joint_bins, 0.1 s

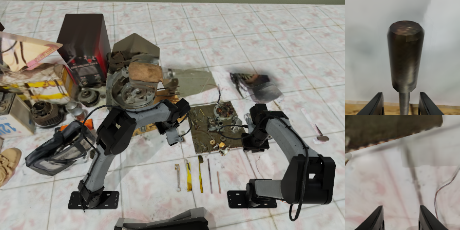R joints -1 74 50 -68 1 4, 190 -335 78, -2 -1 -100, -9 -100 1, 33. L joints -47 127 97 -55 -18 106, 337 39 18, 28 15 -95, -46 89 0, 32. Camera -177 18 881, 57 -2 -82, -1 -100 1

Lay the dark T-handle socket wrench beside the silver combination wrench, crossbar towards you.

110 141 139 132 128 108 86 128 127 127 129 128 128 89
